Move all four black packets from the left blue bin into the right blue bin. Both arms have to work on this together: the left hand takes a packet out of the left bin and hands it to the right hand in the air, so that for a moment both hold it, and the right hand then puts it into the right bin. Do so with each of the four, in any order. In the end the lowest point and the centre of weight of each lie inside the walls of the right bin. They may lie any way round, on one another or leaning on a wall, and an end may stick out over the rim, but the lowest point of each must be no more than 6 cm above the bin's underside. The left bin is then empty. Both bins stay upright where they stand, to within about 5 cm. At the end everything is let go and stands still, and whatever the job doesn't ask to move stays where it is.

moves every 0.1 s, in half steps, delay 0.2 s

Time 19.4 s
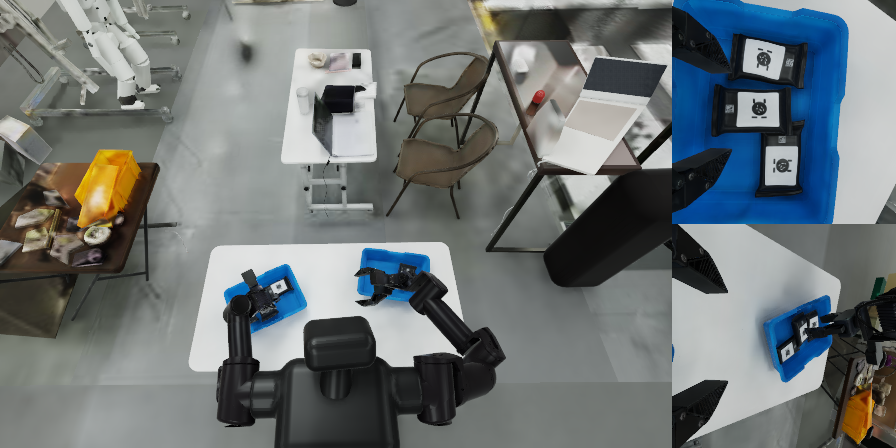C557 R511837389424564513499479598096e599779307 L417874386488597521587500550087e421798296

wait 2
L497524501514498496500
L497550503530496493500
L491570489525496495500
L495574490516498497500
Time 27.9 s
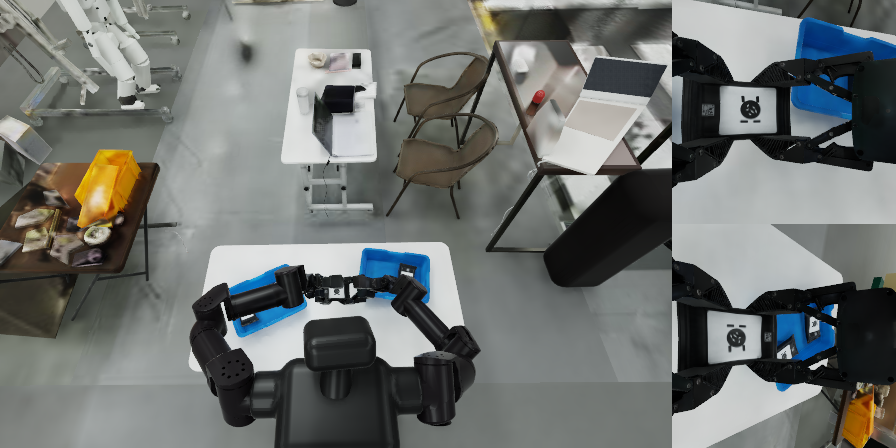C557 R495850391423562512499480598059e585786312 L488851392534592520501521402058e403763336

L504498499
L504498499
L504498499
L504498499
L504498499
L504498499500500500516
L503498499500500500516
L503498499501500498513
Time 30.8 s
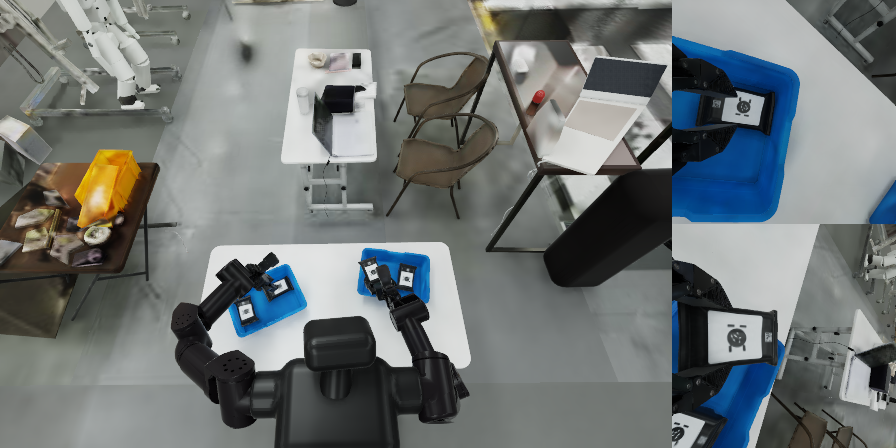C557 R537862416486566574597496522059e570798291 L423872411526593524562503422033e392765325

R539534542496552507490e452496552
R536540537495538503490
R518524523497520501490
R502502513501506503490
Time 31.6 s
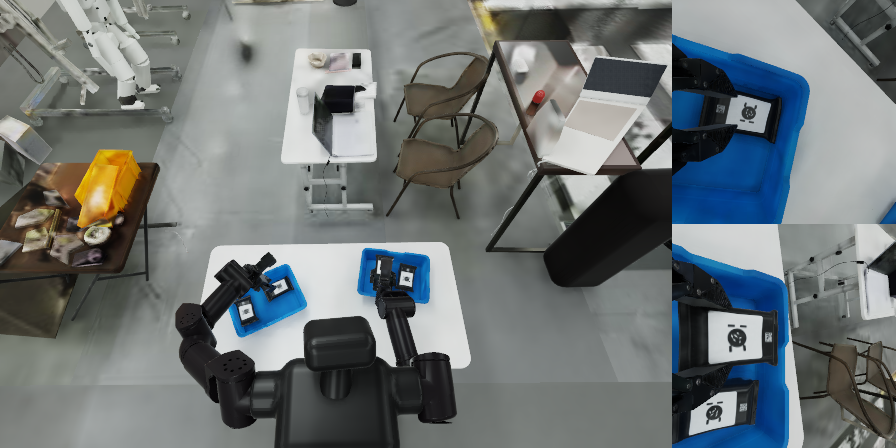C557 R546870425512570571599500483059e555798301 L422873411526594524563502422033e395767326

R501498503
R501496503
R503496503
R503496503
R503496503
R501496503
R501496503
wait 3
R503528499496500501490 L508520509
R501556498491500501490 L518540516501500498500
R499572497489500501490 L526552517
R497570501491498501490e509484549 L522556516
R497556503e515484545 L517548512
R508542507 L514538509
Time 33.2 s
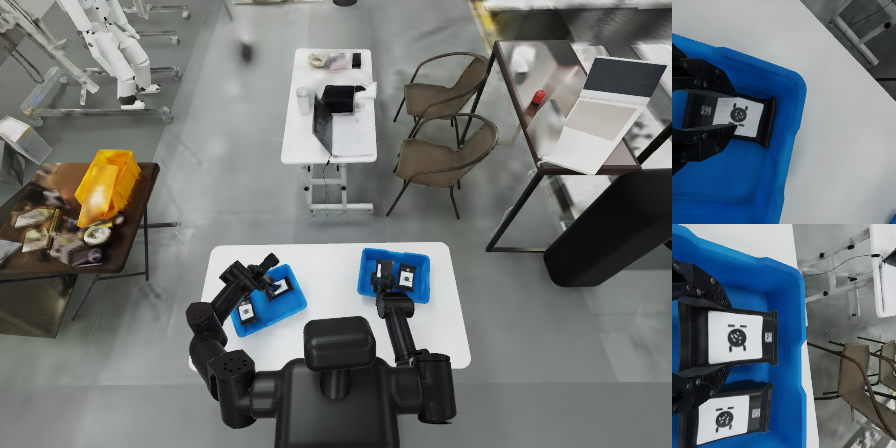C557 R546884424510574566599502483059e555797306 L425882415527593524562502422033e403771330

R502520507499500497537 L506518500500490500500
R495506503500500500537 L504506489502482501500
R496500501500500500531e516496507 L504502476501476498500
R497502497500498500513e523496507 L498504466499472497500
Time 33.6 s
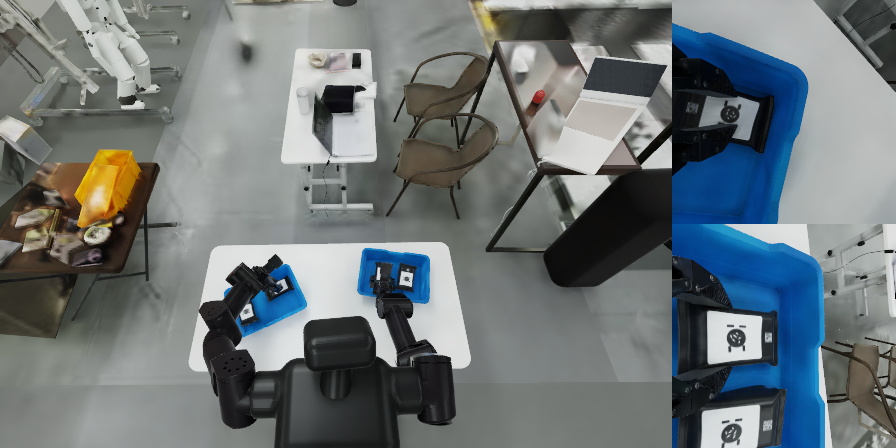C557 R547888425511574566599500483082e556794311 L427887416525593527567503426033e409774331

R504500501 L497504470498476499500
L499504472498480499500
L497490482498490499500
L496476486
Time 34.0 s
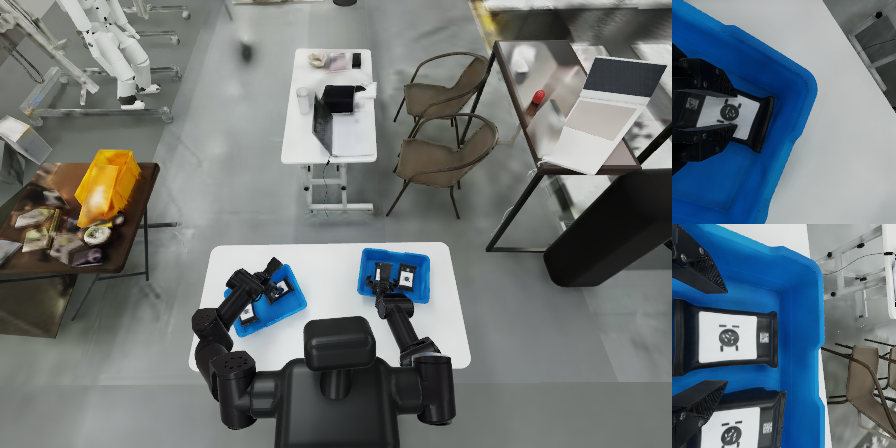C557 R547889425510574566599501484096e558794312 L428886412520593531579503439033e403775326

Re516494509 L485478489495512503540
Re518494510 L477484488492522506540
R508500501 L468492488491528508540
R504500501 L468492488493530508528
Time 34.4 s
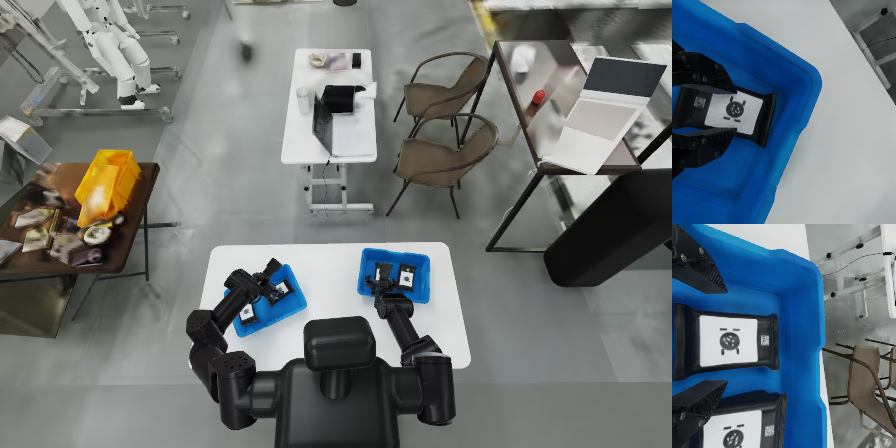C557 R546889425510575566599501484096e559794313 L426884408522594525574501433061e399773325

L470496488493522508517
L475496492494516506509
L485496499499508504500
Re509496505 L493498502
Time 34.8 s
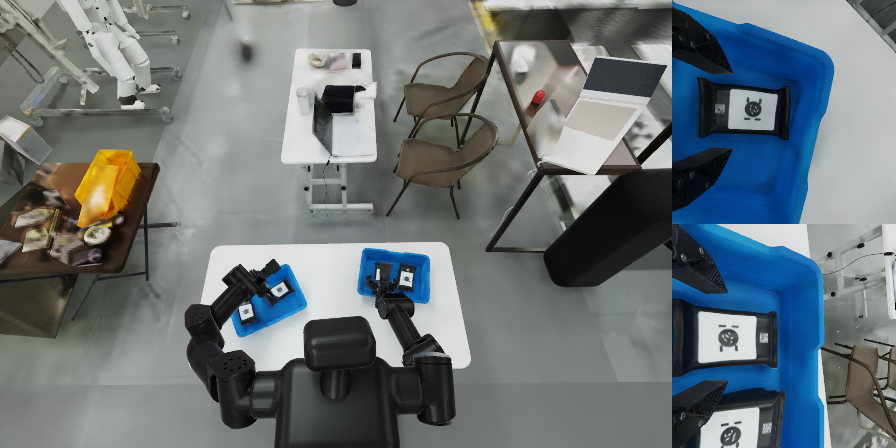C557 R547889425510574566599500484096e561793313 L422883405521596516561500421089e398770327

Re509496505 L497498503
R504498501
hold
hold
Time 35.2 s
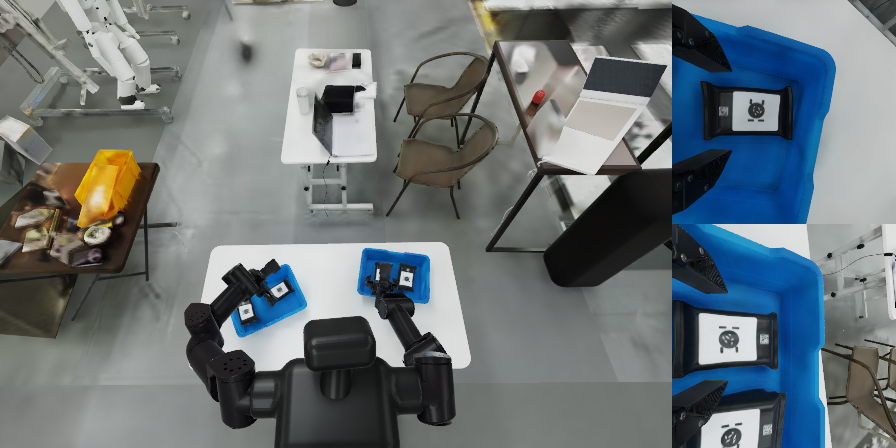C557 R546889425510575566599500484096e562793314 L421883405521597516560500420089e399770327

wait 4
L503522503505504491500
L511542506512508483500
L511556497506504489500
L516556497
L518530502499500497460
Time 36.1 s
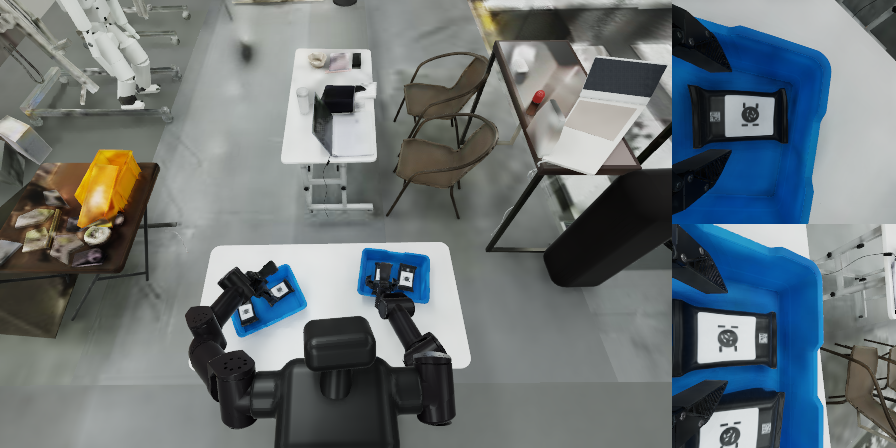C557 R547889425510574566599500484096e562793314 L421889407528594521558501419089e402773327

L511510497498500499460
L503502499500500500460
L504500499500502500478
L503502499500500500486
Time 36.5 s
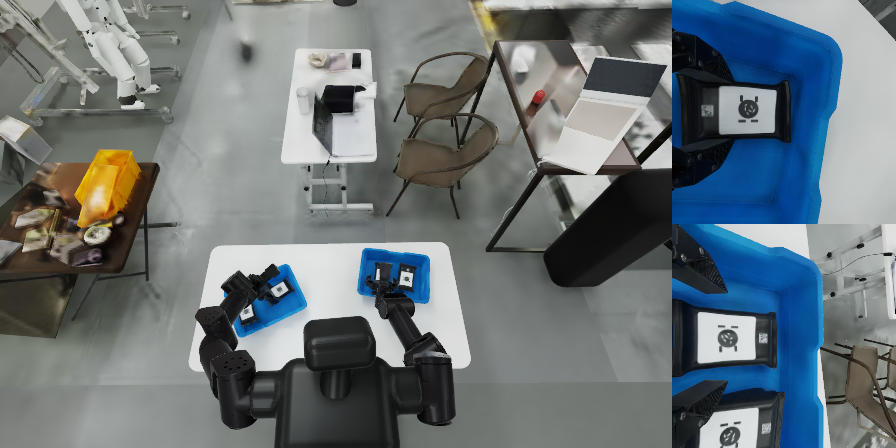C557 R547889425510574566599500484096e562793314 L424892407528594520558500419057e407775329

L503502497500500500486
L503502497500500500486
R499468491 L496472492
R499434485 L489442490
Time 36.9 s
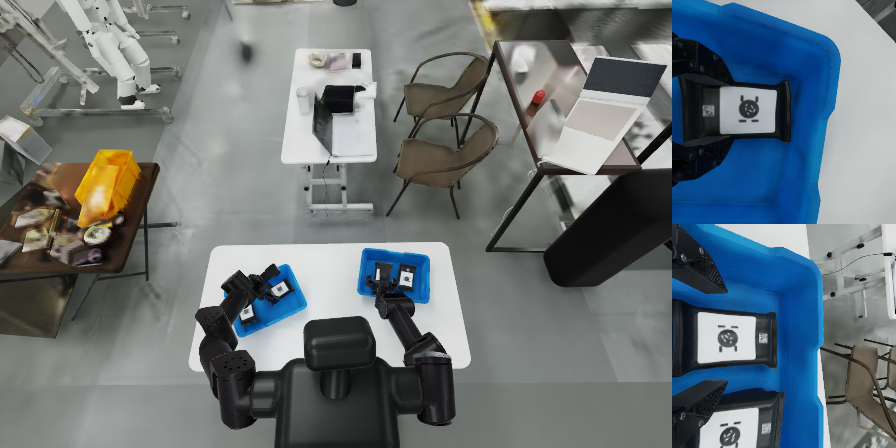C557 R547889425510574566599500484096e564793312 L424892407528594521558501418057e404774327

R493400477503490499500e583500451 L493408489503504499490
R486388466504480499500e594490451 L502390486502508501490
R473402460508458496500 L547400484506516502490
R462424456508446494500 L583420483510524501490
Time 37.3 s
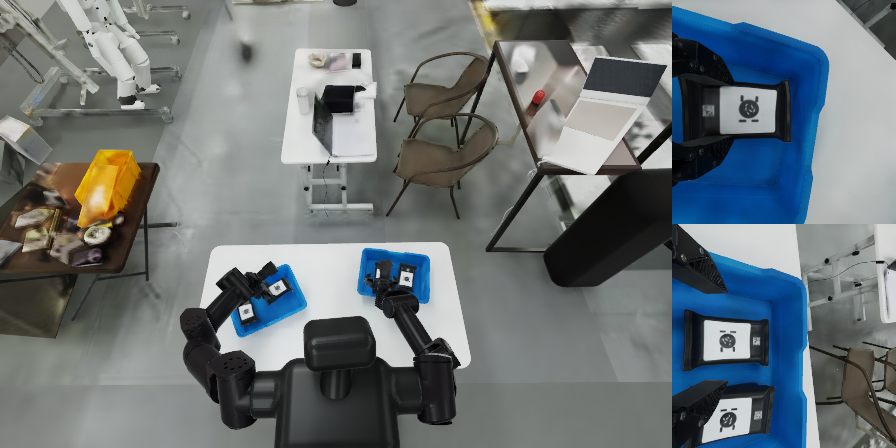C557 R544871420506574567600500490096e575792306 L423877404528594519556500417057e394769323

R462448456508440494500 L617444475510530501490
R460458462510440495500 L617458475510530503490
R466464462509440492500 L626462476510530501490
R461460466508440494500 L631462478510530501490
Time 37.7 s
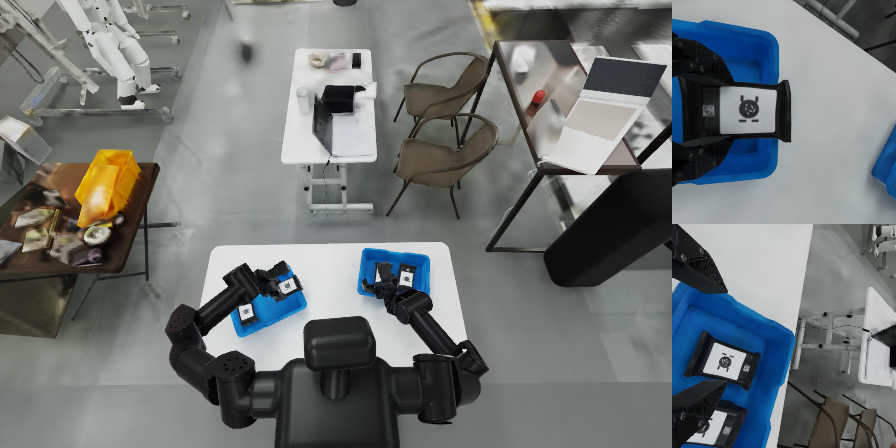C557 R535859411480570568595497531096e592786301 L442865400529593521540508409057e389764322

R462458469510442495500 L631462478510532503490
R462458469510442495500 L631460478510532501490
R462460467510440495500 L629460477510532501490e543516529
R462456469510440495500 L628460474510530503490e550516533
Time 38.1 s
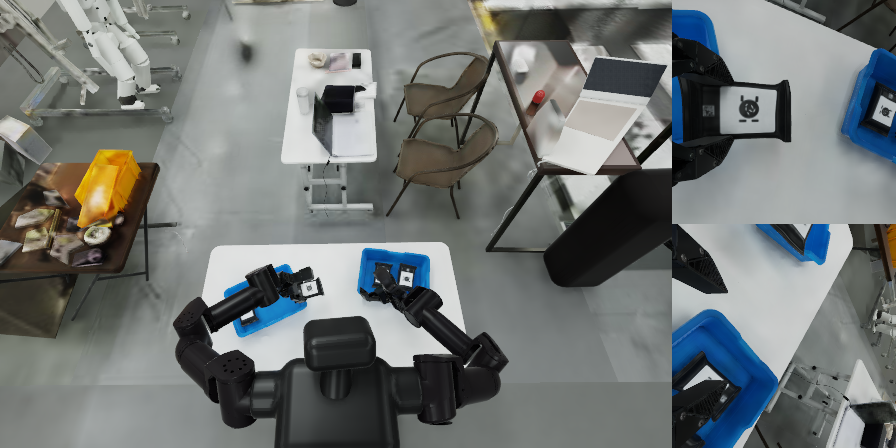C557 R526852403454568557573492568096e603777303 L466857396532593521520515403057e394765326

R462458469510442495500 L613468476506524500490
R459456470509442497500 L590474481506522500490
R461460471509442497500 L544486493504512501490
R462460473510442495500 L520492496
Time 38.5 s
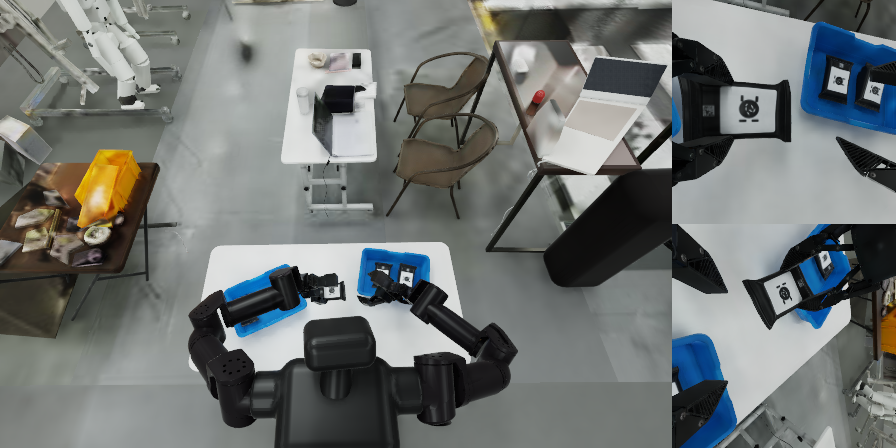C557 R517844394434566536537486592096e607770307 L486852392533592521503521402057e401767332

R469466479508452496500
R471468486507462498500e484504524
R485484495504480499500e488506511
R492490504
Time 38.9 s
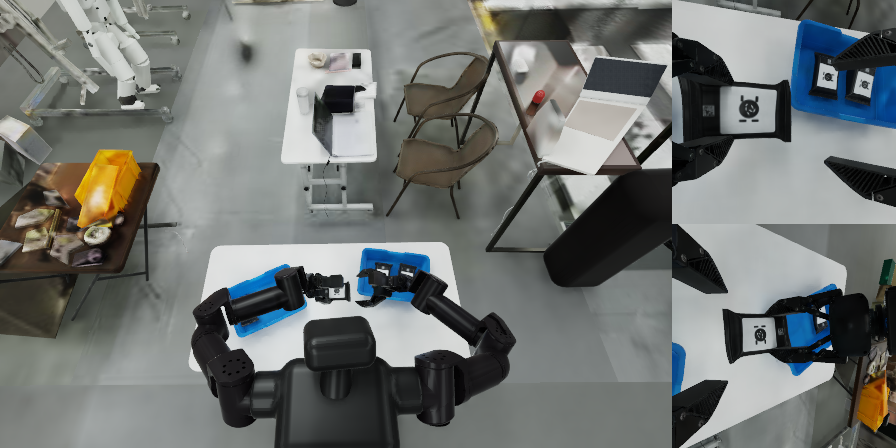C557 R511838388427567514501481598096e606768312 L489851392534592520501521402057e403767333

hold
hold
hold
R479520506
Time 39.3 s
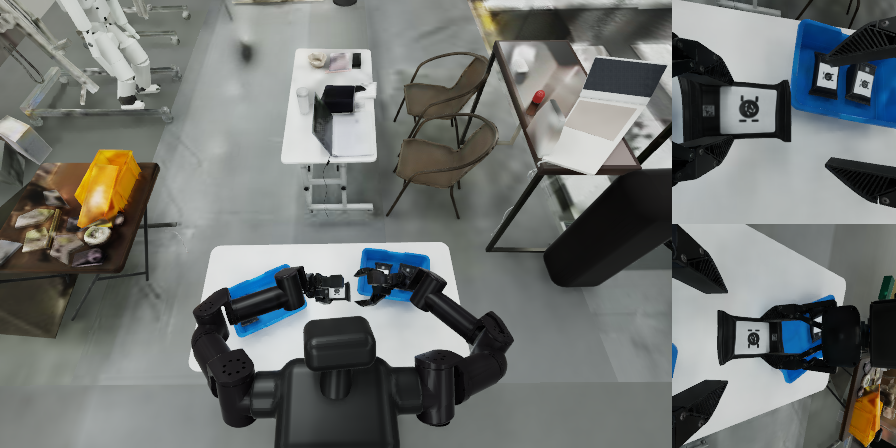C557 R510837388427567514500480598096e604770314 L489851392534592520501521402057e403767333

R460544508
R441556506501500503500
R439556507
R446550504
R453540504
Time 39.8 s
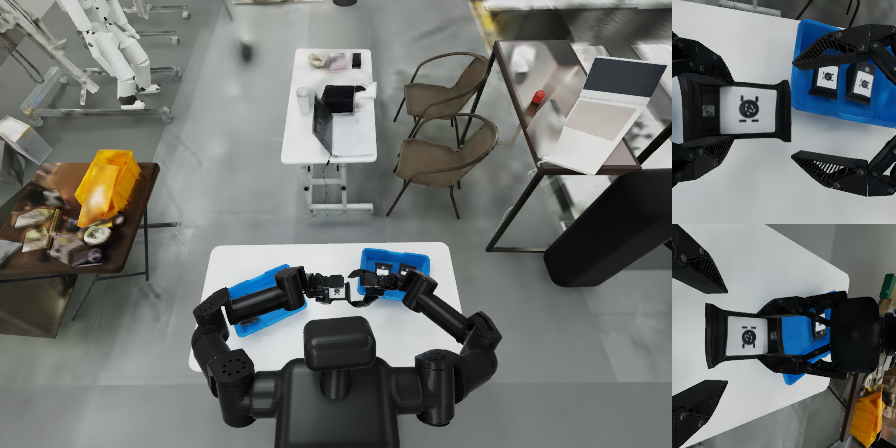C557 R501846391426566515500479598096e597774316 L489851392534592520501521402058e403767333

R473520504499498502460
R489504503499498502460
R501500503500500500460
R500500500500500500470
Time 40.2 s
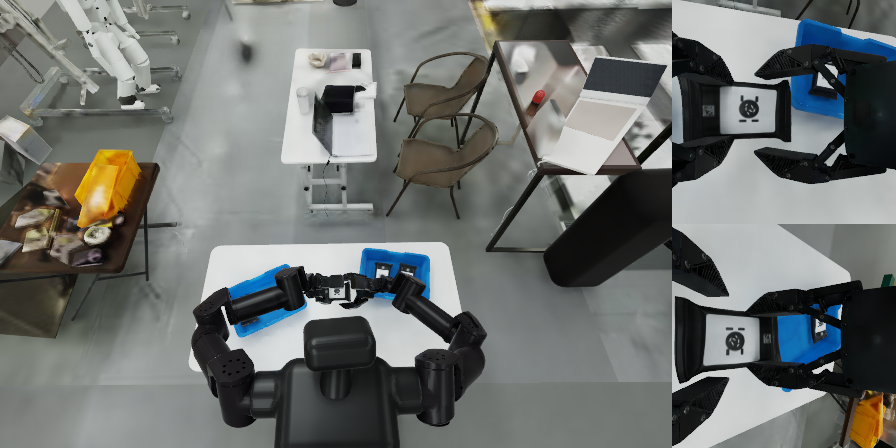C557 R496852391426566514500479598072e591778318 L489851392534592520501521402058e403767333

R498500499500500500481
R498500499500500500485 L504498501
R498500499500500500485
R498500499500500500485
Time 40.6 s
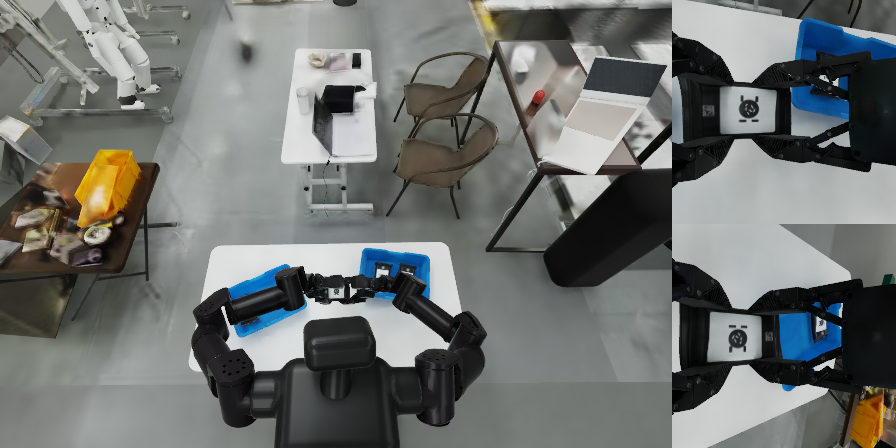C557 R496851391426566514500479598058e591778319 L488851392533592520501521402057e403767333

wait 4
L503498499500500500516
L503498499500500500516
L503498499500500500513
L496502499500498500505
L492506498
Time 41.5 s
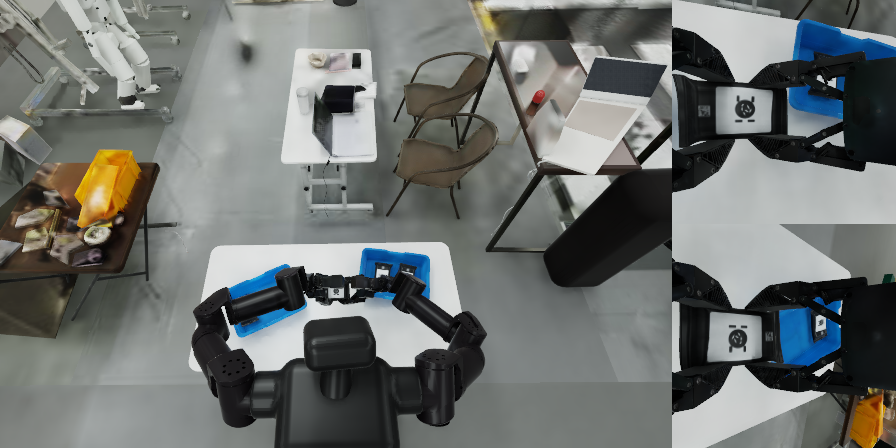C557 R495851391426566514500479598058e591778319 L490850392534592520501522402071e403767333

L492506498
L492506498
L492506498
R532482500500504500490 L467482491497496501518
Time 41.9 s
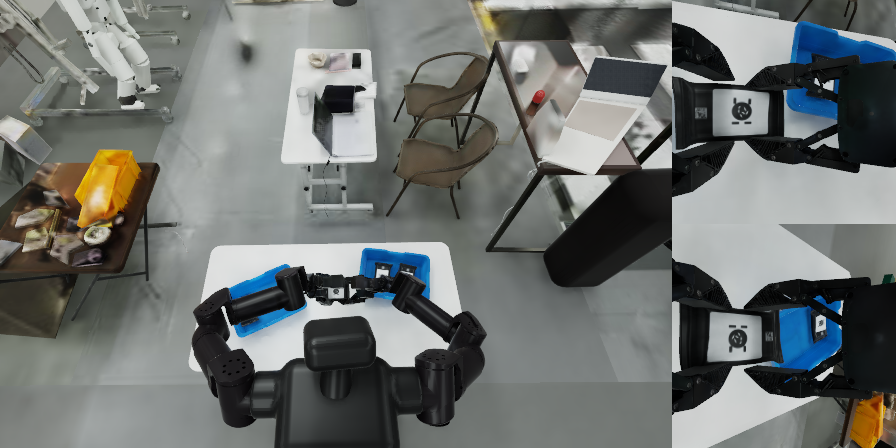C557 R495851391426566514500479598058e592778318 L490850392535591521501522402072e402767333

R562462497499510502490 L444460486497494501518
R598474515497532501490 L411472490500470500514
R611496528495552503490 L396496491499450496506
R607520526492560504490 L395526479496442494500
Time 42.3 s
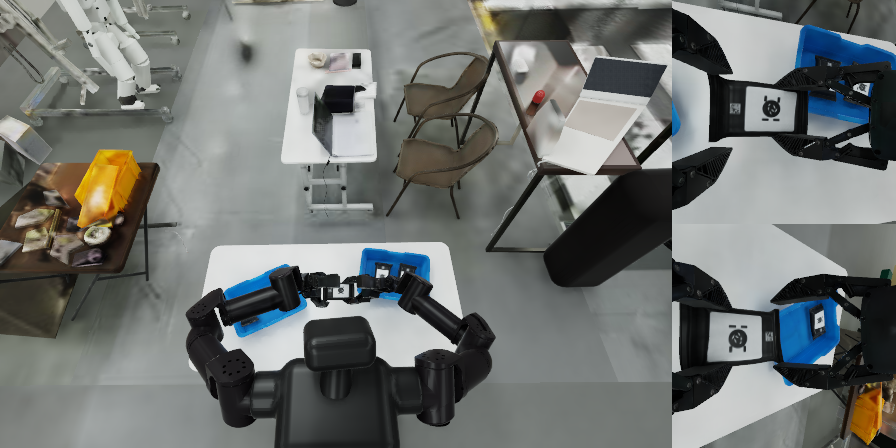C557 R505846393426564521511480597058e598775313 L482843391534591525510523403090e397767328

R599528526492560504490 L399536480496440494500
R593532526492560506490 L407540476496440494460
R594530528492560506490 L405540475496438494460
R594532528490560505490e496522454 L408542472494440492460
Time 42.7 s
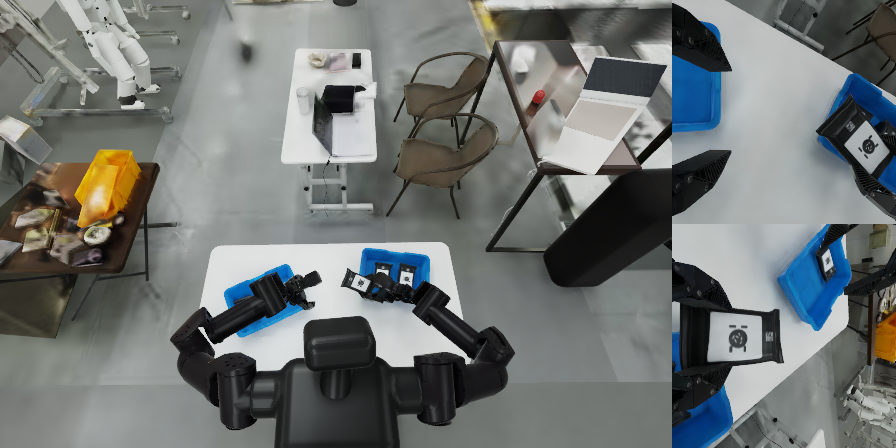C557 R525850400440563549552485584058e605774303 L462847391525589538550522416085e392774314

R591530530492560504490e486528460 L413542472494440492467
R587528530494562506490 L410544473494440492480
R587530528491560508490 L414544472495440490489
R591530532492560506490 L410544473494438492500
